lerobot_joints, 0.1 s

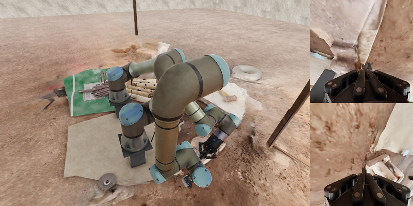R joints 12 -50 139 -155 -65 -91, 299 -441 -150, 34 46 -82, -22 89 41, 0. L joints 31 -26 64 -110 -129 108, 343 -405 -109, -65 -12 -75, 30 -95 -11, 0. Camera -105 -828 732, 29 74 -60, 93 -36 0
{"right_j1.pos": 12.0, "right_j2.pos": -49.9, "right_j3.pos": 139.0, "right_j4.pos": -154.9, "right_j5.pos": -64.5, "right_j6.pos": -91.1, "right_grip.pos": 0, "left_j1.pos": 31.2, "left_j2.pos": -25.7, "left_j3.pos": 63.7, "left_j4.pos": -110.4, "left_j5.pos": -129.0, "left_j6.pos": 108.1, "left_grip.pos": 0}

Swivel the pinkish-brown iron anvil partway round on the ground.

{"right_j1.pos": 12.0, "right_j2.pos": -49.9, "right_j3.pos": 138.9, "right_j4.pos": -154.8, "right_j5.pos": -64.5, "right_j6.pos": -91.1, "right_grip.pos": 0, "left_j1.pos": 31.1, "left_j2.pos": -25.6, "left_j3.pos": 63.3, "left_j4.pos": -110.2, "left_j5.pos": -129.0, "left_j6.pos": 108.0, "left_grip.pos": 0}
